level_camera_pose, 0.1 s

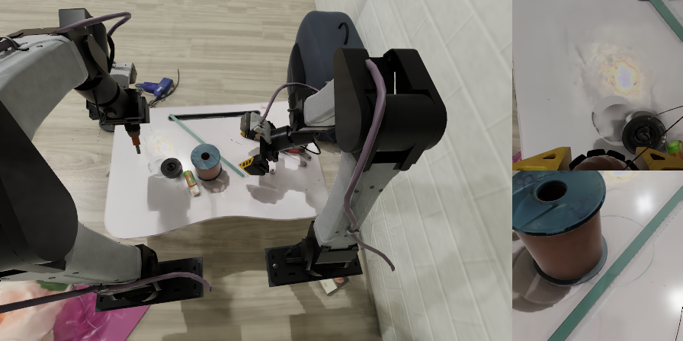R 6 580 325, -85 53 0, 3 4 100, 93. L -250 482 339, -4 96 26, 99 1 13, 31. Camera 650, 6 91 41, 100 -7 0
R502645331415553500503504600093 L437620335496596526599501513031

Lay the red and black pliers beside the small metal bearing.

R507646336431572504507501600094 L429626335489599506596509527000
